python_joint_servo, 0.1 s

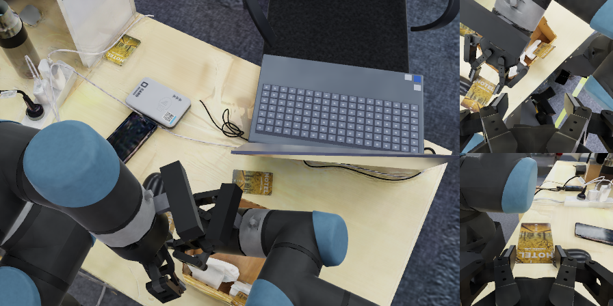R joints -180 -102 148 -119 -30 -110, 241 98 148, -15 87 -48, 98 17 1, 50. L joints -266 -139 130 -95 -88 -39, 155 40 287, 5 -24 -97, -73 -67 13, 72. Camera 12 -120 984, 42 20 -88, 43 -90 0
right.servo_j([-3.147, -1.776, 2.591, -2.084, -0.524, -1.927])
right.gripper.move(0.050)
left.servo_j([-4.647, -2.434, 2.275, -1.653, -1.544, -0.679])
left.gripper.move(0.072)

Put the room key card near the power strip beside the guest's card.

right.servo_j([-3.176, -1.808, 2.585, -2.019, -0.529, -1.957])
right.gripper.move(0.039)
left.servo_j([-4.647, -2.433, 2.275, -1.653, -1.545, -0.678])
